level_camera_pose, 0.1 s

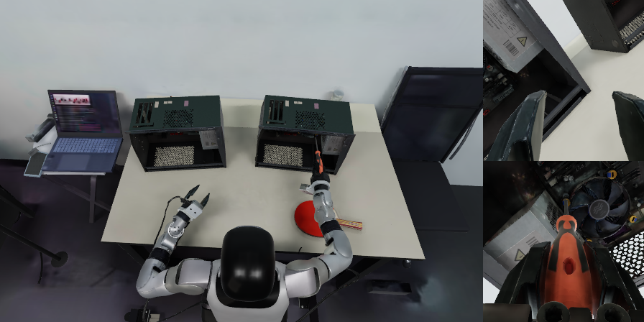R 305 890 607, 8 3 100, -80 -59 8, 22. L -135 923 500, 52 0 86, 70 57 -43, 44. Camera 1047, 1 82 57, 100 -1 0
R576722402508503600420441508022 L466731375552500586570557457044

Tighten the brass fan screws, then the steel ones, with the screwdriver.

R576722402509502600420441508000 L466731375552500586570557457045
